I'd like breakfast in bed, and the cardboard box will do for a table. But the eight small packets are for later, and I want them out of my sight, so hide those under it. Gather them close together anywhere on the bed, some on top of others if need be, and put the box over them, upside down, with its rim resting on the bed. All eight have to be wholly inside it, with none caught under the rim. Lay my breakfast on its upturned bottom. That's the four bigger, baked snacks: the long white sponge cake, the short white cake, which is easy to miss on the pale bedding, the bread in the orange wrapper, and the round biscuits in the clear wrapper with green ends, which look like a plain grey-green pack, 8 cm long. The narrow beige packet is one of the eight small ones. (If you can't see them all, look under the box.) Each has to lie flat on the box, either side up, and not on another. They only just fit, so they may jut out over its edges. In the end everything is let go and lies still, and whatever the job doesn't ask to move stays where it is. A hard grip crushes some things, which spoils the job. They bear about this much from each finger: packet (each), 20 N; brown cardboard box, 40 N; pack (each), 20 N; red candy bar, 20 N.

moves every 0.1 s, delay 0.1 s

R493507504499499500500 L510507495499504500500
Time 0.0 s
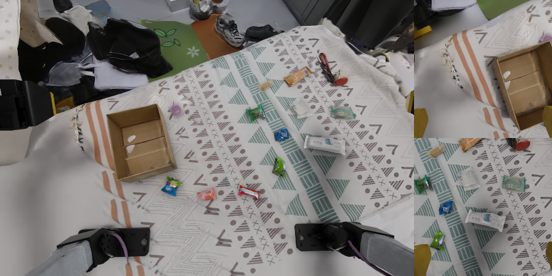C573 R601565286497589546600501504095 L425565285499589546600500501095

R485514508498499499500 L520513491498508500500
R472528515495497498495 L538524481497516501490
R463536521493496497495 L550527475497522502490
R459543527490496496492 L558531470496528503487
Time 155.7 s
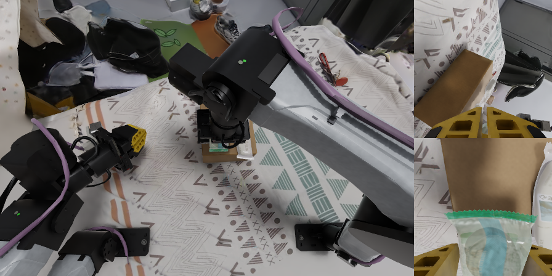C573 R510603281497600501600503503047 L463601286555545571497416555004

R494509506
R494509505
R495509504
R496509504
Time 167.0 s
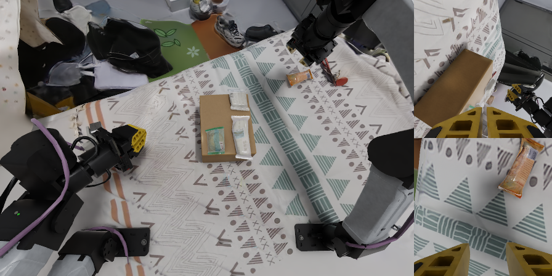C573 R569600343510593535568519429029 L463601286555545571497416555004

hold
R500501499499500500508
hold
hold
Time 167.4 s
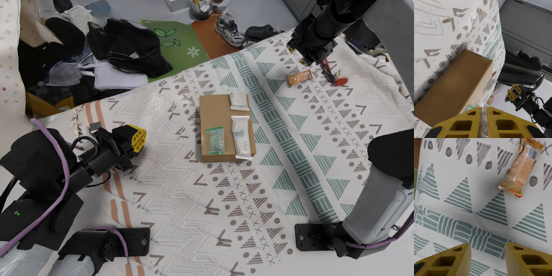C573 R569600342509593535568519429027 L463601286555545571497416555004

R501501499499500500508
R501502499
R501502500
R501501500500500500508
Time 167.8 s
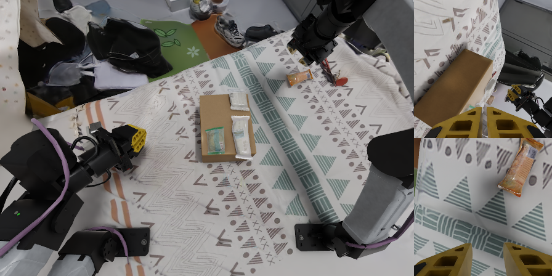C573 R569600342509594534568519429025 L463601286555545571497416555004

hold
hold
R501500500500500500508
hold
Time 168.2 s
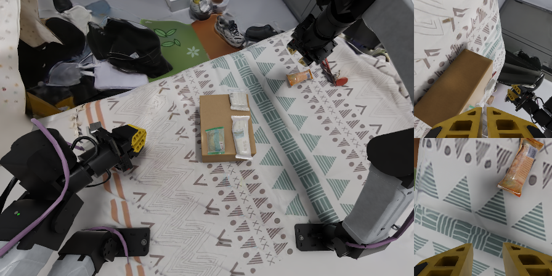C573 R569600342509594534568519429023 L463601286555545571497416555004

hold
R500500500500500500508
hold
R508508503499504501525
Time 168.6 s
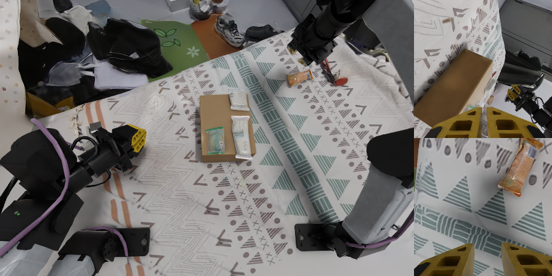C573 R569600342509594534568519429021 L463601286555545571497416555004

R516515506498508502526
R525527510497516503529
R535537513496523505516
R540543514496528505508
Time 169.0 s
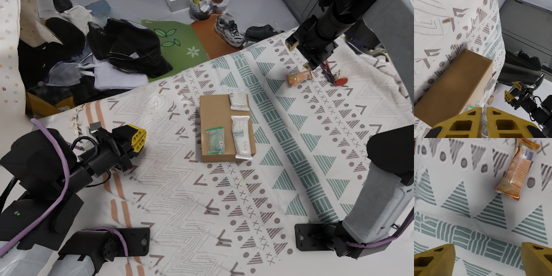C573 R574605344511594531560519422061 L463601286555545571497416555004

R540543514497530506500
R535543513497524504500
R531543513496518503500
R521547510496511501500
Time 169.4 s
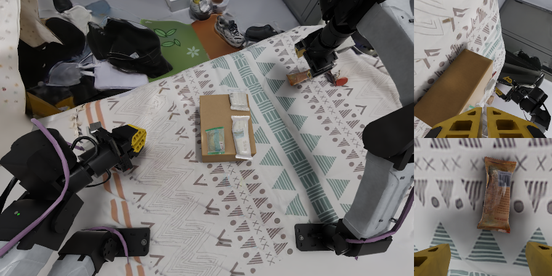C573 R586619348514596523538516409062 L463601286555545571497416555004

R512549508496506501500
R505541505498503500500
R502536504
R502523503500501500495
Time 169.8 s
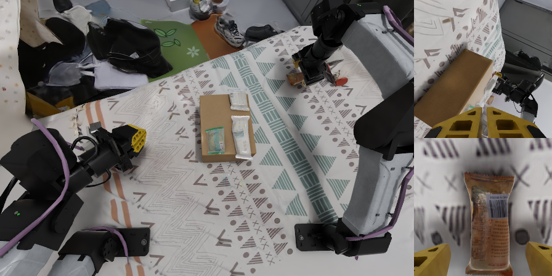C573 R589633349515597518534512407062 L463601286555545571497416555004

R502513503501501500495
R502506503501501500495
R502504500500501500495
R502503499499501500495
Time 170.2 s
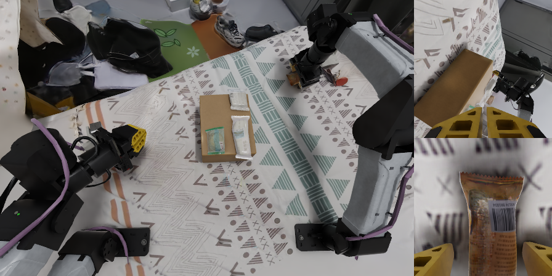C573 R589635350515597520534514407054 L463601286555545571497416555004

R502504498499501500495
R502503498499501500495
R502503498499501500495
R502502499499501500495
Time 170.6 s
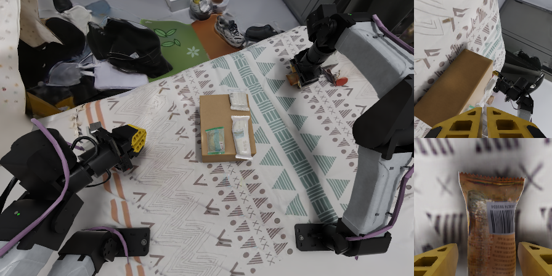C573 R589636350515597519533514407047 L463601286555545571497416555004

R502502499499501500495
R502502499499501500495
R501501499500500500495
R501501500500500500495
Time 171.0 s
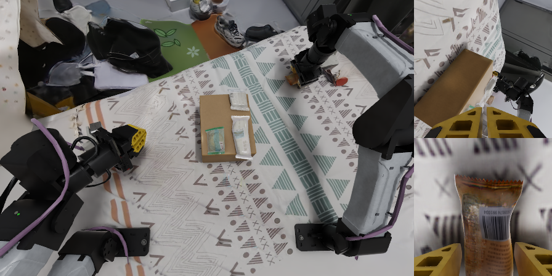C573 R589636350514597519533514407042 L463601286555545571497416555004

R501501500500500500495
R501501499499500500508
R501493499
R501485499
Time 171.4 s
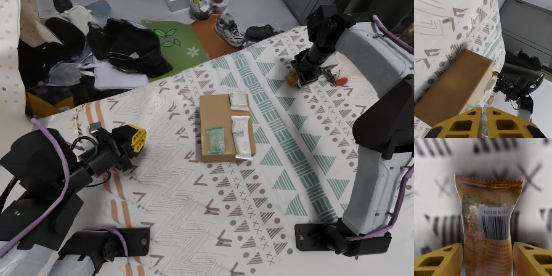C573 R589636350514597519533513406041 L463601286555545571497416555004

R501470501502500500500
R500457501504500500500
R499444501507499500500
R498433501510499500500
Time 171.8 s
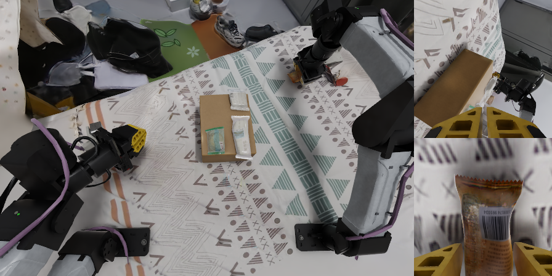C573 R590631350514597519532513406041 L463601286555545571497416555004

R496419500515496500500
R495404500519493501500
R481401494519487501500
R467411486516481500500
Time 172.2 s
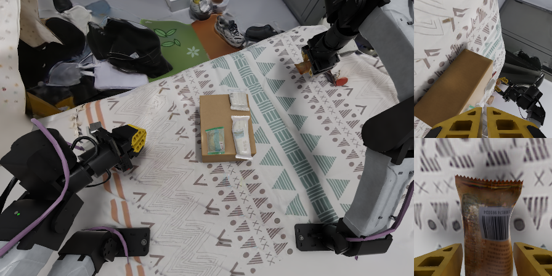C573 R590612350513595530534524409041 L463601286555545571497416555004

R450440475507475498500
R434464468499469497500
R426479465494466497500
R427484463493465496500
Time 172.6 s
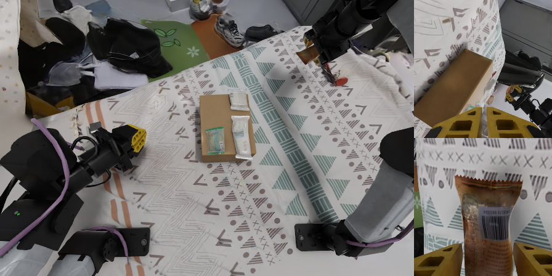C573 R571601341506595532559522422041 L463601286555545571497416555004

R433482462495465497500
R435479464497465497500
R435477464499464498500
R434476464500464499500
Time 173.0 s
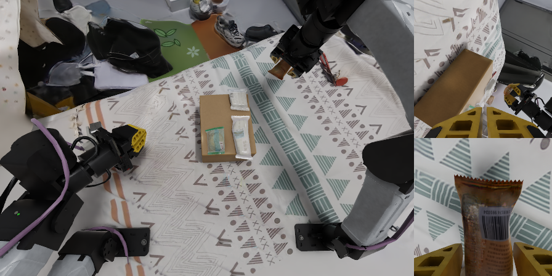C573 R553602332501597524579514441041 L463601286555545571497416555004

R433476464502464500500
R434477465504465501500
R434480465505466502500
R434480465506467503500
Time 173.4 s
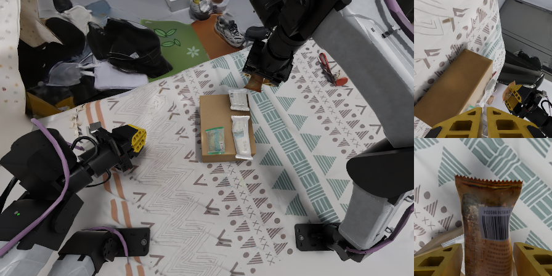C573 R533601321494598521595512470041 L463601286555545571497416555004

R436482466507469504500
R437485468507471505500
R448497475505479503500
R458507481502486501500
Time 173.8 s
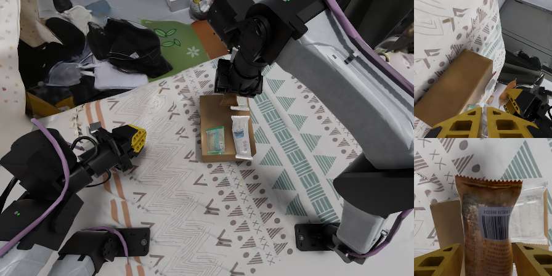C573 R513601310487597520599513499041 L463601286555545571497416555004

R473514490501492501500
R484519496501495500500
R490510499502496502500
R490499501503497503500
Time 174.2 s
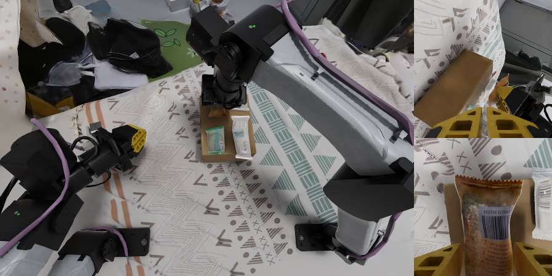C573 R510609308490598516599510501041 L463601286555545571497416555004

R489489502505497504500
R490487502504497504500
R491487501504497504500
R491487500504497504500
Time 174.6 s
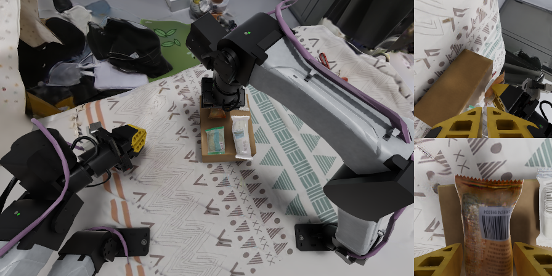C573 R510609308489598517599511501041 L463601286555545571497416555004

R492488500504497503500
R493488499503497503500
R495489498502498502500
R497490499502499502500
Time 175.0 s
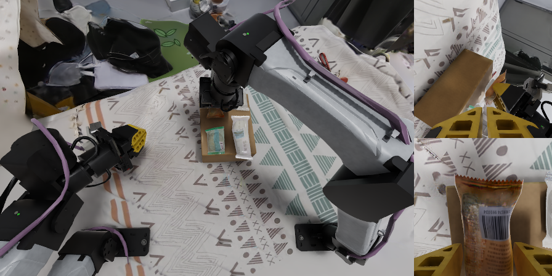C573 R508609308487597519599512504041 L463601286555545571497416555004

R499492500
R501494499
R501495499
R501496499
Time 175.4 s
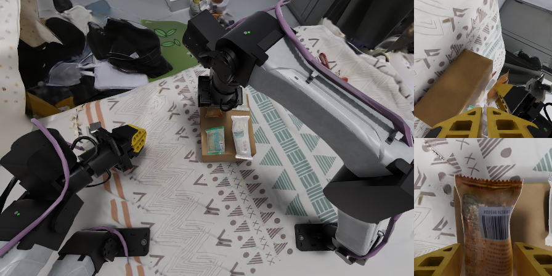C573 R507607308486597520599513504041 L463601286555545571497416555004

hold
hold
R501503500
R501503500
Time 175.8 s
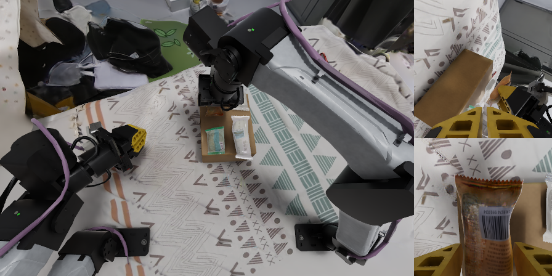C573 R508606308485597520599514504041 L463601286555545571497416555004

R501503500
R501503500
R501503500
R501503500
R501503500
R501503499
R500514499
R500526499499500498500
R499529500
R496522503
R494509505503500503500
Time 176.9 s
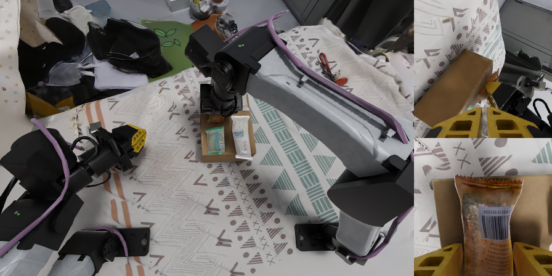C573 R509615307489598517599511504042 L463601286555545571497416555004

R495504504503500502500
R495504504502500502514
R496504504502500501510
R497502503
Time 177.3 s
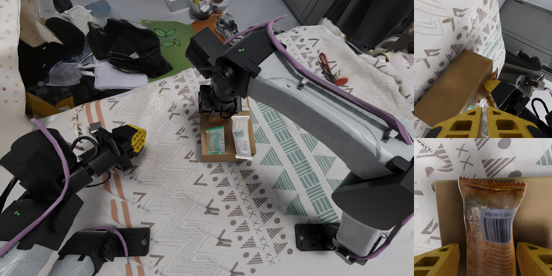C573 R508614307486597519599513505053 L463601286555545571497416555004

R499500502
R499489502
R499479502
R503461502502500501500
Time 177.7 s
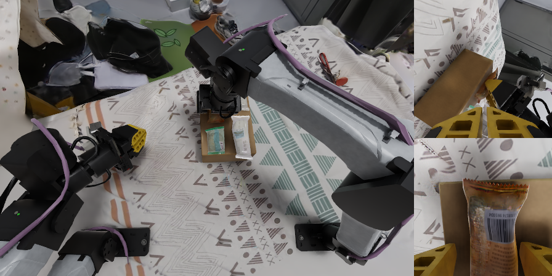C573 R507611308485597520599514505052 L463601286555545571497416555004

R508454499
R534463494497503497500
R556472490495506494500
R577489487493512493500
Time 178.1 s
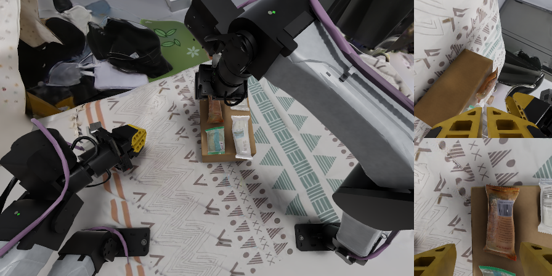C573 R515597307485596522599515502052 L463601286555545571497416555004

R585489489495516496500
R586487490499520499500
R582487494502522501500
R579491496503523501500
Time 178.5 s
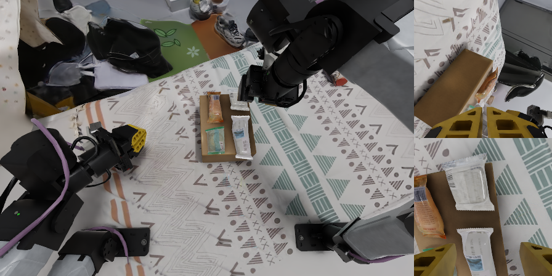C573 R543593302492598520598512482052 L463601286555545571497416555004

R578494497503522501500
R565497498502517500500
R552497499502512500500
R528498501502506500500
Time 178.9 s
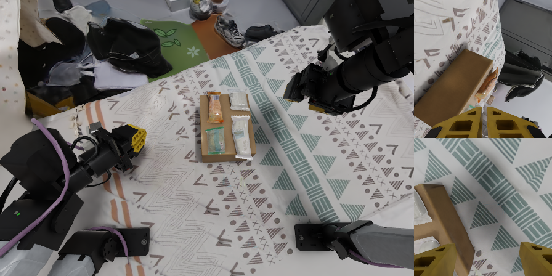C573 R563592300495597523593513464052 L463601286555545571497416555004

R512500501
R503500502
R502500502
R502500501
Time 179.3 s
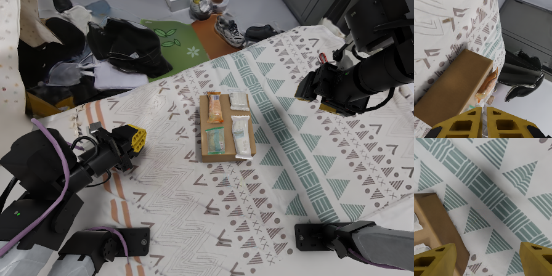C573 R566592301495597524592513463052 L463601286555545571497416555004

R502500501
R502500500
R502500500
R502500500
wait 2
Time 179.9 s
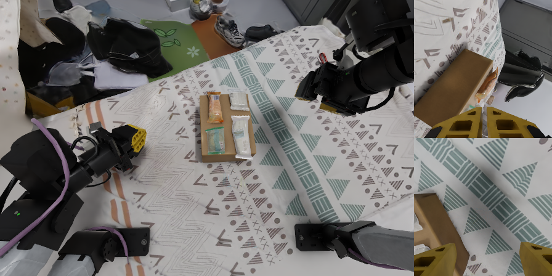C573 R566592301495597524592513463052 L463601286555545571497416555004

hold
hold
L500500500500500500540
L500500500500500500540
L500500500500500500529
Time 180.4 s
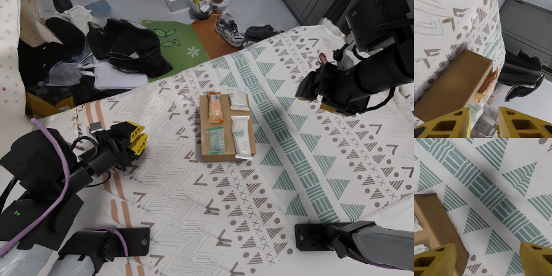C573 R566592301496597524592513463052 L463601286555545571497416555042

L500500500500500500509
L500500500500500500505
hold
hold
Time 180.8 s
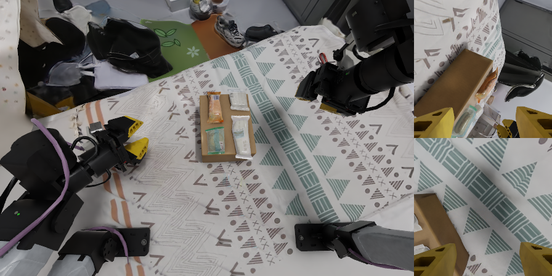C573 R566592301496597524592513463052 L463601286555545571497416555051

hold
hold
hold
hold
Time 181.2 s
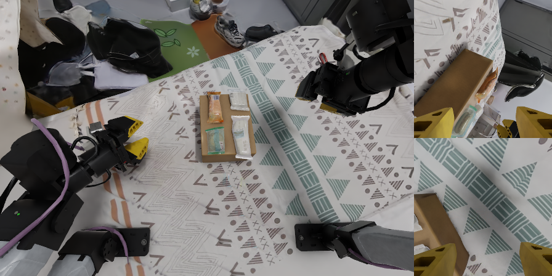C573 R566592301496597524592513463052 L463601286555545571497416555051

hold
hold
hold
hold
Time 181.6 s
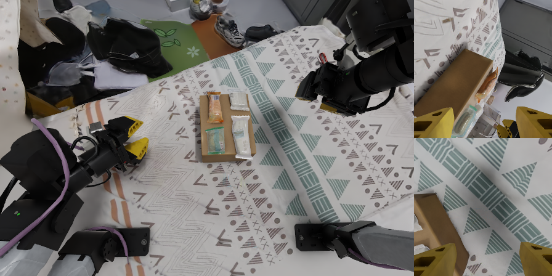C573 R566592301496597524592513463052 L463601286555545571497416555051

hold
hold
hold
hold
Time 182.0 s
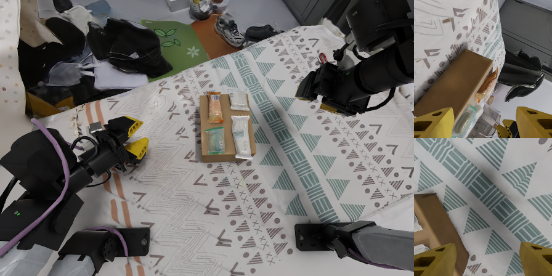C573 R566592301496597524592513463052 L463601286555545571497416555051

done
